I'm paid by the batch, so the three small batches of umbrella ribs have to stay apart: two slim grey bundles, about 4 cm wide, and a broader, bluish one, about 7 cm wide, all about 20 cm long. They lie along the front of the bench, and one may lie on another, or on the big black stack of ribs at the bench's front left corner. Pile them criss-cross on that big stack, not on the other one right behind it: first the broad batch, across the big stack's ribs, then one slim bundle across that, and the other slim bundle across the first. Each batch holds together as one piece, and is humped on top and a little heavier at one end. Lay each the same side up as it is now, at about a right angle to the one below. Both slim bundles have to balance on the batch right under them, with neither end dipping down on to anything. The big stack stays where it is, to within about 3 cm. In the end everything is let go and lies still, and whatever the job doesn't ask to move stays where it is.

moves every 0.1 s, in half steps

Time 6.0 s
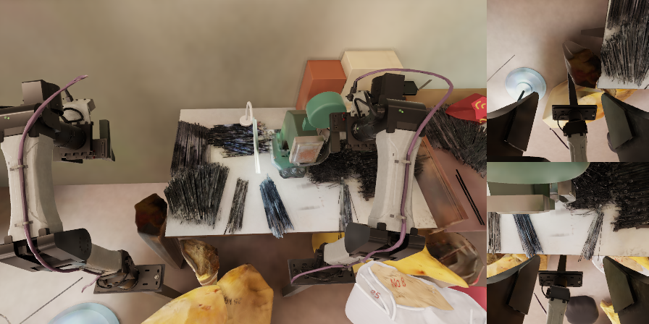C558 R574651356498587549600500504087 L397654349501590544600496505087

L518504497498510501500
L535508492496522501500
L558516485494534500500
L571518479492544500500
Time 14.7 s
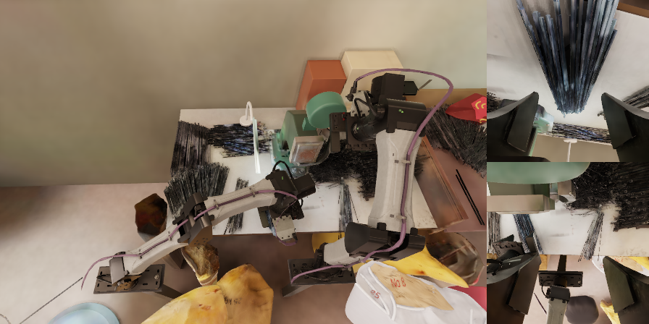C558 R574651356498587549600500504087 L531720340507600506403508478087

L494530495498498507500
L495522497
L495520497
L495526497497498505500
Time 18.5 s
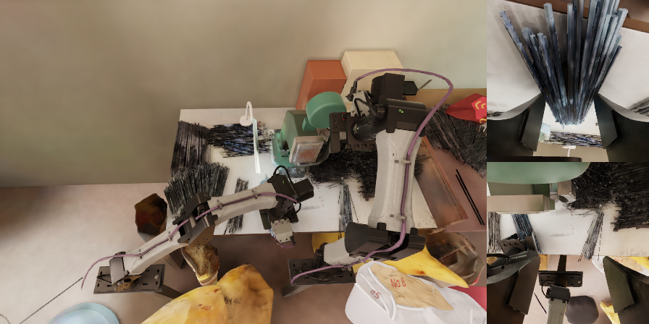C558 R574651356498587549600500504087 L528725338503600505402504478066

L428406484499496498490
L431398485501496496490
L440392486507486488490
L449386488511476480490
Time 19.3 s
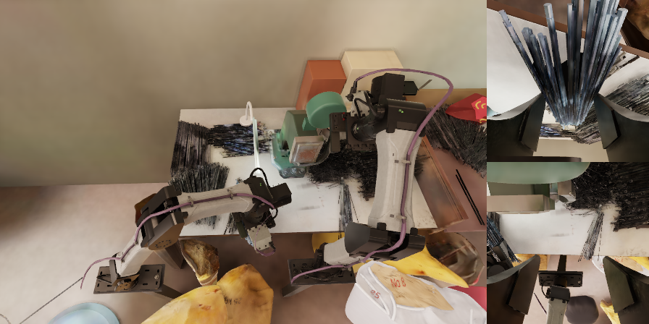C558 R574651356498587549600500504087 L505716329495600502407496464066

L433418499516442485490
L428424511516440485490
L428428519517440487490
L424430531517438487490
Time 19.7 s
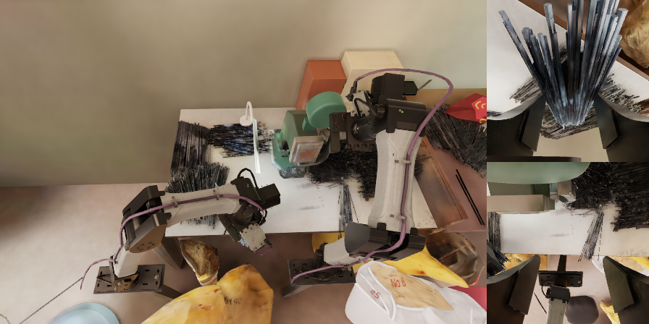C558 R574651356498587549600500504087 L493712327494600503420497440066

L421432538517438489490
L422432540516438489490
L423432537516440491490
L423432535516442491490
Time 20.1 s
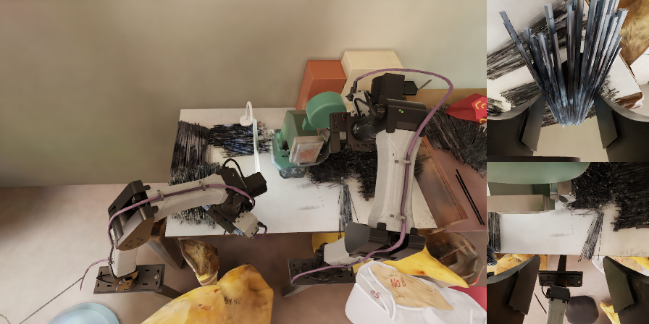C558 R574651356498587549600500504087 L482710332493600504440499420066

L417434531515442494490
L413434530513442496490
L412434528512442499490
L409436525511442501490
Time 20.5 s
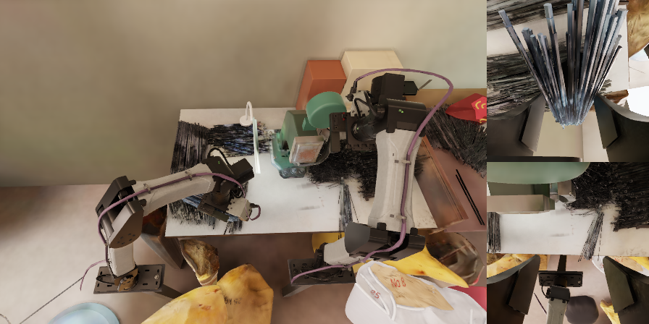C558 R574651356498587549600500504087 L472707338493600505464503407066

L406436519509442503490
L402450521509444503490
L399462526507444504490
L417490529507458504490
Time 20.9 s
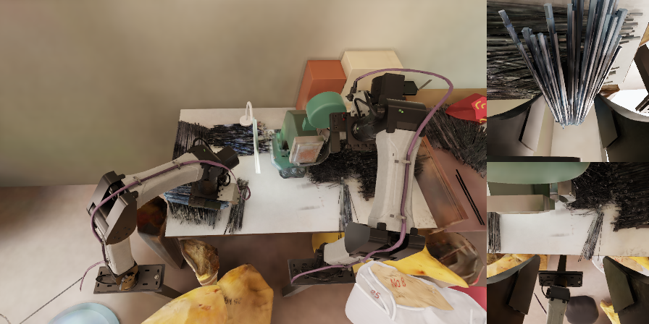C558 R574651356498587549600500504087 L460706343490599503489502401066

L442506530509474502490
L468516524511486501490
L485506521510492499490
L492506523510494497490
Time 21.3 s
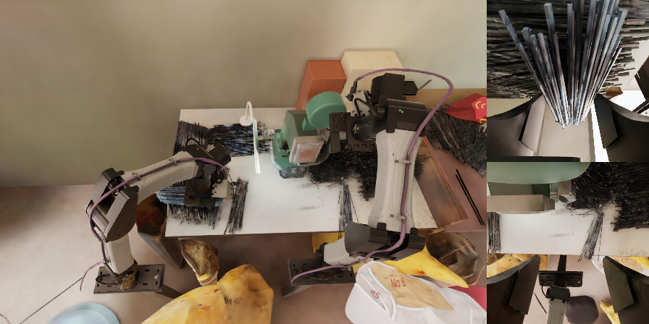C558 R574651356498587549600500504087 L456711345489599503496503400066

L490512522508496500490
L486516517506496500490
L485514513507496502490
L487508512507498502490
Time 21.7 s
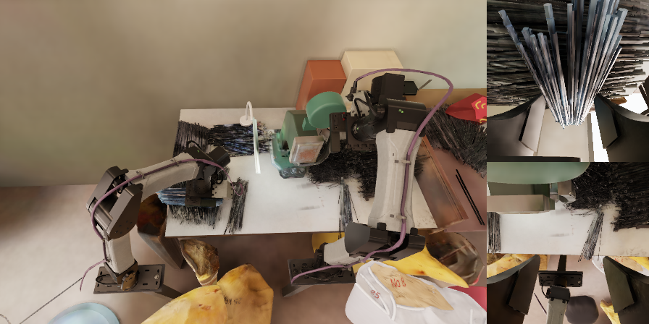C558 R574651356498587549600500504087 L456715346490599504497503400066

L489498514506498500490
L487496514507498502490
L487498512507498502490
L484502511505498503490
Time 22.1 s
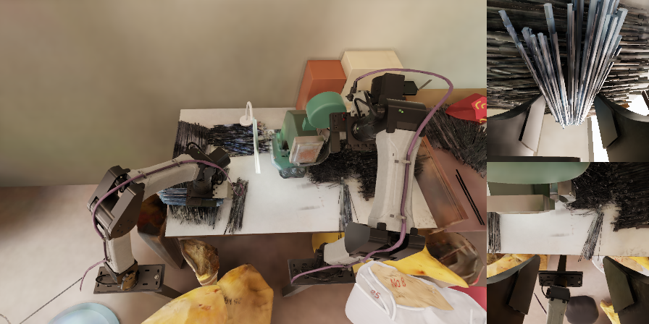C558 R574651356498587549600500504087 L456717347491599505498504400066

L484502509
L484498509
L484498511
L484498509
L484498509
L484498511
L484498509
L484498509
L484498509
L484498509
L484498509
L486498508
L486498508
L486498508
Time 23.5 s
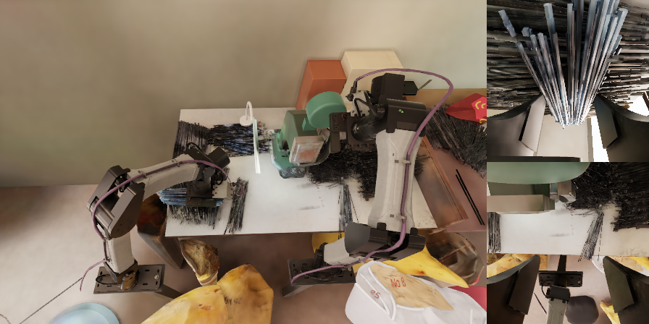C558 R574651356498587549600500504087 L456717347491599505498505400066

L488498508
L488498508
L490498507
L490498507
L490498507
L490498507
L490498507
L489498505
L491498505
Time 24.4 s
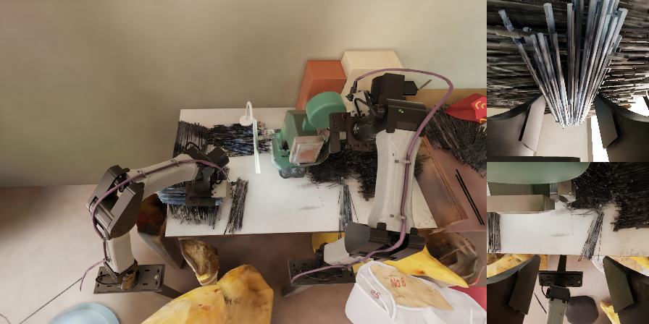C558 R574651356498587549600500504087 L455717348490599506499505400066

L494498502
L496500501
L496500501
L496498501
L496500501
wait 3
L496500501
hold
hold
R497500470 L496500501501500502522
R495502441 L496498501501500502522
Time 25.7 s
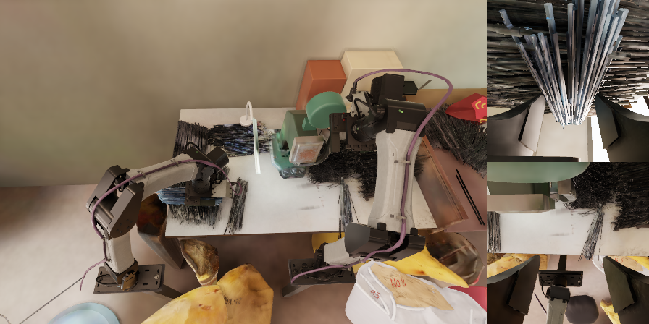C558 R574652355498588548600500504087 L454717349489599507499507400076

R470508427496502499500 L496484501501500502520
R447508426496502499500 L503472489
R430514433489504499500 L509458483493502498500
R454518451487508500500 L513460481493502496500
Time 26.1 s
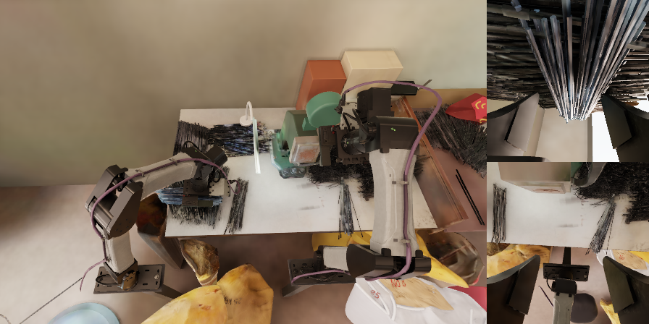C558 R564653346495588547600501509087 L452716351486599509499509400087

R458522458487514498500 L509436483493498492500
R453524460485516498500 L503418482493492490500
R432528453484514496500 L499398482494488487500
R455518461489516497500 L502410479494490487500
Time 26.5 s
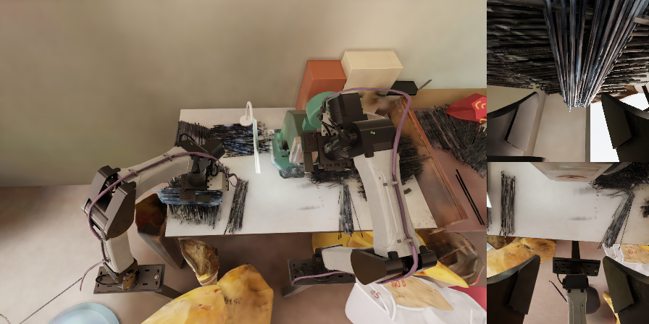C558 R553657342495591541600501509087 L450708352487599510502510401087

R460520462489520497500 L493430471492484486500
R456522465488522495500 L484446465489476484500
R438528460484518494500 L475450466491470482500
R459524468486516494500 L488454468492474481500
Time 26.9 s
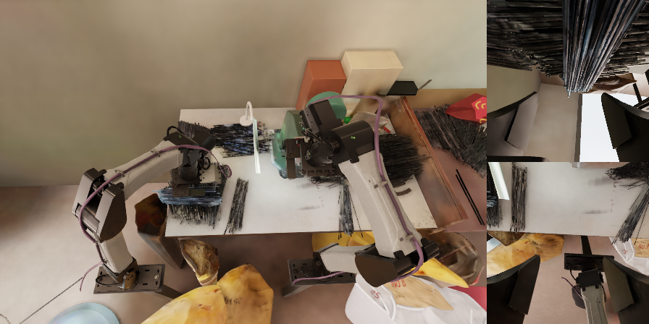C558 R542659338495592538600503507087 L444702353487599509512511401087

R461530474484520494500 L494458464492474479500
R455532476483520492500 L493466462489472478500
R438536472481516491500 L485468463491468476500
R458530477485514492500 L493472462490474480500
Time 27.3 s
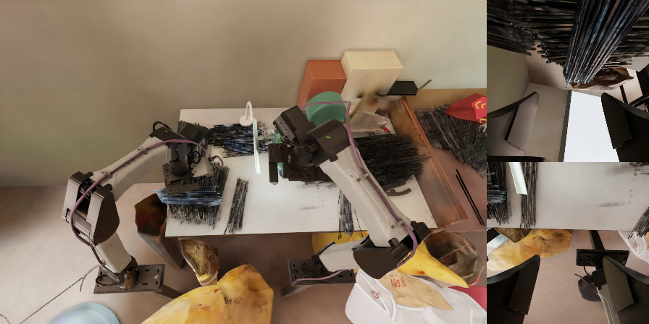C558 R532663335496595531600503504087 L438699353490599509525512404087

R459528481487516491500 L494474460492474479500
R455524480488516493500 L494476460491474478500
R437530477485514492500 L484474461491468476500
R456522484490514493500 L496472466493474477500
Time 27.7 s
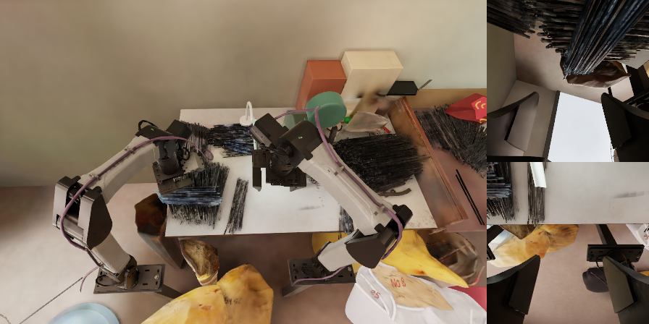C558 R522668333498597525600502501087 L432697352493599509538511408087

R454516484490514495500 L499472467493476477500
R447512484491514497500 L498476463493474477500
R430518481488512495500 L489474464493470475500
R451518481488510495500 L500476465493476477500
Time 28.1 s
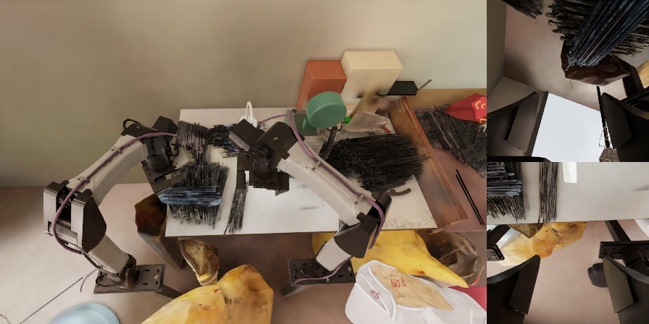C558 R511672331499598521600501497087 L426695352495599510550511414087

R453522481486512496500 L502474466495476476500
R446522478487514498500 L501474466495474476500
R428528475483512499500 L492472467496468474500
R445524477485510498500 L504474470497476476500
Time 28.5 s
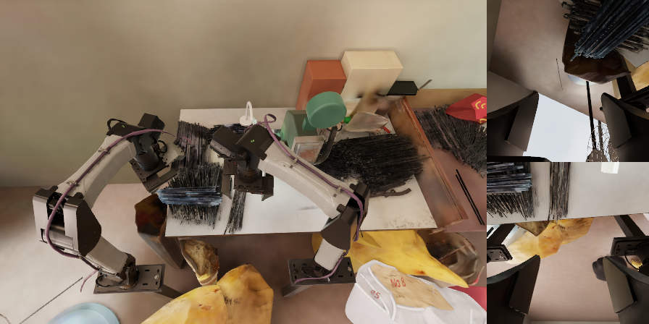C558 R502676329501599515600500494087 L420693351498599512562511422087

R448530478485512498500 L506476469497476476500
R444534479485514500500 L504476470499476475500
R429544477484514503500 L495474470499470475500
R444536481486510502500 L507474473500478477500
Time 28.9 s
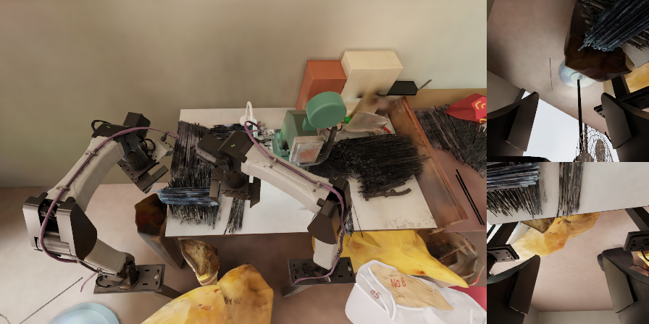C558 R493683326502600508599498490087 L414692350499599514572510431087

R449542484486512502500 L508474477501478475500
R451550483487512504500 L505474476501476475500
R444566481486512502500 L497472476503470474500
R461558480487508500500 L510474478503478476500
